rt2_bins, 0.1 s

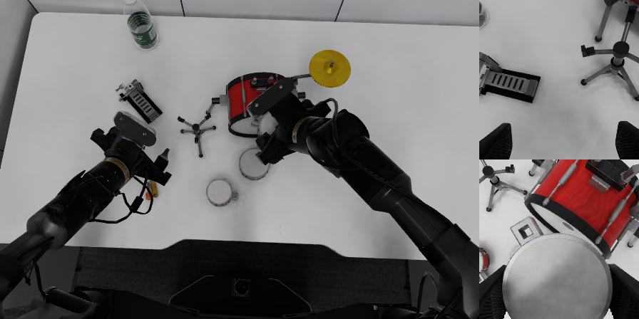R 344 -40 206, 38 28 -88, 69 -72 6, 67. L 327 221 122, 63 -16 -76, -45 -87 -20, 75. Camera 100 16 864, 27 2 -96, 6 -100 0

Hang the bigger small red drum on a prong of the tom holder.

0 135 127 131 130 126 119 187 123 119 123 125 129 119 61
